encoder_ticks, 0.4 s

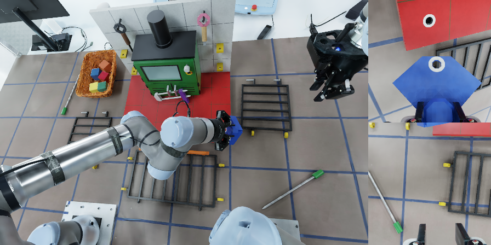R joints 61 -89 82 -74 -87 -124, 467 -464 370, -13 12 -98, 99 8 -12, 35. L joints -133 -112 -102 -21 82 234, 413 -239 201, 31 -50 -81, 93 -4 37, 35. Camera 160 -198 895, 37 18 -91, 7 -98 -16
2739,1033,2979,1210,1062,640,35,536,772,885,1812,2976,4708,35

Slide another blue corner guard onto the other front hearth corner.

2721,974,3025,1107,1032,601,35,412,616,1161,1396,3246,4890,0
